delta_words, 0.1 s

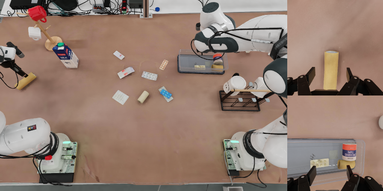R 385 903 628, 30 95 1, 95 -30 0, 71. L -773 942 519, 2 100 -1, 76 -2 -65, 74. Camera 1038, -2 93 36, 100 2 0

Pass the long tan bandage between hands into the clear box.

R right 0 tipaway 0 close 1 L left 8 down 3 away 1 cw 1 tipleft 2 close 1
